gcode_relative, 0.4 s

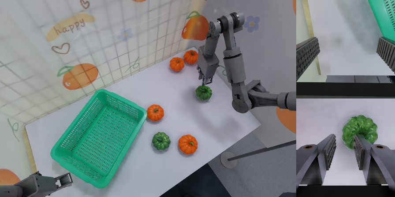R 480 -294 100, -5 -18 -98, -96 28 0, 27. L 376 435 143, 1 0 -100, -2 -100 0, 81. Camera 239 162 775, 39 -23 -89, -52 -86 0

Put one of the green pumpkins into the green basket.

T1 G91 G1 X-32.7 Y6.9 Z0.5 A-0.7 B-0.1 C-7.3 S28.8
